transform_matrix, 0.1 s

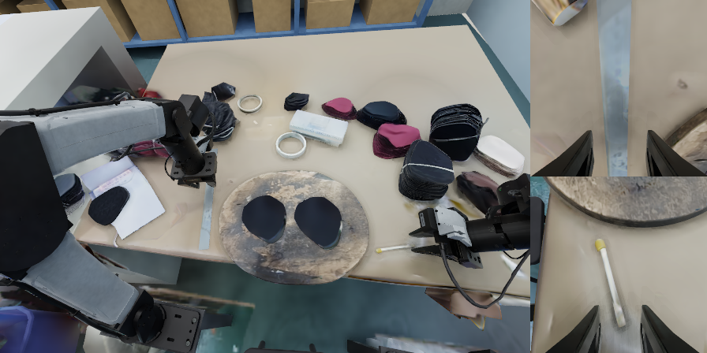R 240 -260 35, 0 64 -76, 100 2 2, 32. L 322 252 47, 1 -1 -100, 21 -98 1, 42. Camera 55 -1 556, 51 16 -85, 17 -98 -9
right matrix: -0.034 0.999 0.003 0.240 0.765 0.024 0.644 -0.260 0.644 0.024 -0.765 0.035; gripper: 0.032
left matrix: 0.979 0.206 0.012 0.322 0.206 -0.979 -0.007 0.252 0.010 0.010 -1.000 0.047; gripper: 0.042

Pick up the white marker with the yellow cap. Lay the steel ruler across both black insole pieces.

right matrix: -0.029 1.000 -0.012 0.237 0.766 0.030 0.642 -0.248 0.642 0.009 -0.766 0.019; gripper: 0.031
left matrix: 0.978 0.206 0.005 0.321 0.206 -0.978 -0.008 0.255 0.003 0.009 -1.000 0.024; gripper: 0.040
